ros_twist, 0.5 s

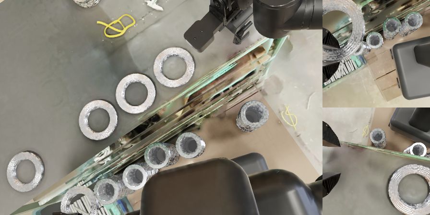R 423 -181 94, 0 0 -100, 89 45 0, 44. L 66 395 6, -4 -4 -100, -97 23 3, 23. Camera 147 -58 853, 19 14 -97, -30 -94 -19

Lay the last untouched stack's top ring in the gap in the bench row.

right_twist: {linear: {x: 0.000, y: 0.000, z: 0.000}, angular: {x: 0.00, y: 0.00, z: 0.00}}
right_gripper: {position: 0.044}
left_twist: {linear: {x: 0.179, y: -0.003, z: 0.069}, angular: {x: 0.02, y: -0.03, z: 0.09}}
left_gripper: {position: 0.000}
